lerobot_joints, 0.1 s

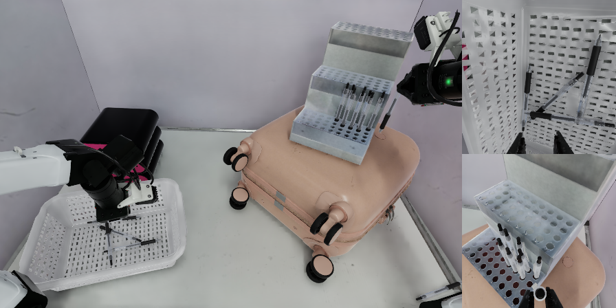R joints 17 74 105 -63 7 2, 325 -327 441, 83 14 -54, 18 -98 2, 9. L joints -33 80 53 -51 -13 39, 246 290 118, 31 8 -95, -89 -32 -31, 22. Camera -176 8 685, 76 1 -65, 3 -100 2
{"right_j1.pos": 16.8, "right_j2.pos": 73.9, "right_j3.pos": 104.6, "right_j4.pos": -63.0, "right_j5.pos": 6.8, "right_j6.pos": 2.0, "right_grip.pos": 9, "left_j1.pos": -32.9, "left_j2.pos": 79.9, "left_j3.pos": 52.8, "left_j4.pos": -51.0, "left_j5.pos": -13.5, "left_j6.pos": 39.2, "left_grip.pos": 25}

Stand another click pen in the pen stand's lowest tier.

{"right_j1.pos": 16.9, "right_j2.pos": 75.9, "right_j3.pos": 104.9, "right_j4.pos": -59.8, "right_j5.pos": 4.7, "right_j6.pos": 2.5, "right_grip.pos": 0, "left_j1.pos": -32.0, "left_j2.pos": 78.6, "left_j3.pos": 51.1, "left_j4.pos": -48.7, "left_j5.pos": -16.4, "left_j6.pos": 48.0, "left_grip.pos": 25}
